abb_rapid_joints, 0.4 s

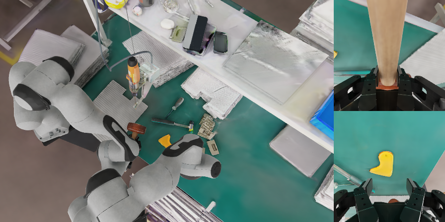R joints 8 16 -10 -133 44 123 -9, 451 -218 99, -21 55 -81, -95 -32 2, 60. L joints -22 27 -43 -134 69 112 -22, 302 -33 70, 53 43 -73, -64 77 -1, 28. Camera 325 -323 1369, 16 23 -96, 83 -56 0
T_ROB_R: MoveAbsJ [8.4,16.0,-10.4,-132.7,44.4,123.1,-9.1], vmax, fine, tool0;
T_ROB_R: g_MoveTo 59.8;
T_ROB_L: MoveAbsJ [-22.1,27.1,-42.9,-133.7,68.7,112.3,-21.6], vmax, fine, tool0;
T_ROB_L: g_MoveTo 27.7;

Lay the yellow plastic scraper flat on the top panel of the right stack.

T_ROB_R: MoveAbsJ [7.6,19.1,-9.5,-131.0,47.1,122.8,-11.9], vmax, fine, tool0;
T_ROB_R: g_MoveTo 59.9;
T_ROB_L: MoveAbsJ [-22.0,26.9,-43.0,-133.8,68.8,112.2,-21.6], vmax, fine, tool0;
T_ROB_L: g_MoveTo 0.3;
